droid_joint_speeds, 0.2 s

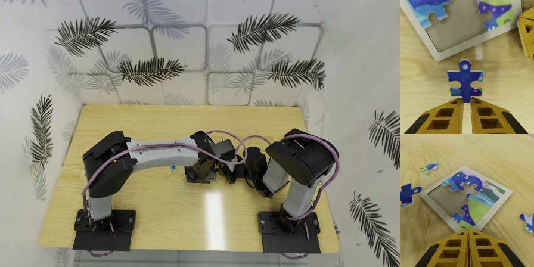R joints 36 106 8 66 -25 -14, 206 -72 15, 37 80 -47, 91 -42 -1, 0. L joints -67 111 78 -58 0 -66, 138 -10 51, -1 2 -100, -1 -100 -2, 7. Camera -123 -16 866, 48 1 -88, 1 -100 0

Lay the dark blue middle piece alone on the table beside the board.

[0.00, -0.01, 0.00, -0.01, 0.00, 0.00, 1.00, -0.21, 0.00, -0.07, 0.06, 0.01, 0.10, 0.98]
